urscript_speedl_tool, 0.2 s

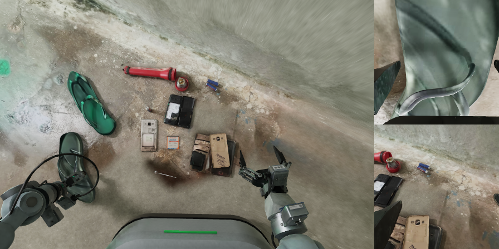R 199 672 -2, -12 58 80, 99 2 14, 101. L -471 889 -127, -7 99 11, -85 0 -53, 101. Camera 908, -2 99 11, 100 2 0

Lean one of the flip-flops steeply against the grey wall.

speedl(in_tool([0.000, 0.000, 0.000, 0.00, 0.00, 0.00]), a=5) # right
rq_move(0) # right
speedl(in_tool([0.000, 0.001, 0.027, 0.00, 0.00, 0.00]), a=5) # left
rq_move(0) # left
